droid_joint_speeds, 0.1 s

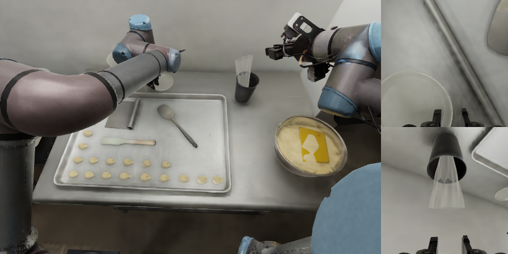R joints 67 -85 112 -155 -50 -37, 662 -252 319, 70 41 -59, -50 87 1, 30. L joints 72 -45 70 -114 -91 -77, 761 197 36, 0 0 -100, -87 50 0, 25. Camera 87 -8 752, 53 3 -85, 4 -100 -1

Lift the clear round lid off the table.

[0.00, 0.00, 0.00, 0.00, 0.00, 0.00, 0.65, 0.00, 0.03, 0.03, -0.06, 0.00, 0.00, 0.72]
